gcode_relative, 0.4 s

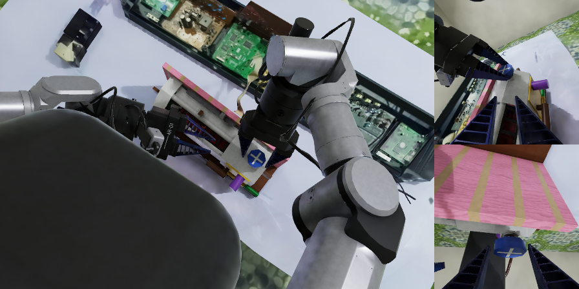R 291 -82 170, -47 -5 -88, 14 -99 -2, 55. L 256 22 190, 27 -95 -17, -87 -16 -47, 28. Camera 145 -71 989, 15 10 -98, 54 -84 0

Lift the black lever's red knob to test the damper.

T1 G91 G1 X-0.4 Y-0.1 Z0.2 A0.0 B0.1 C0.1 S56.1
T2 G91 G1 X-1.2 Y10.0 Z-0.8 A1.3 B4.1 C5.7 S43.8
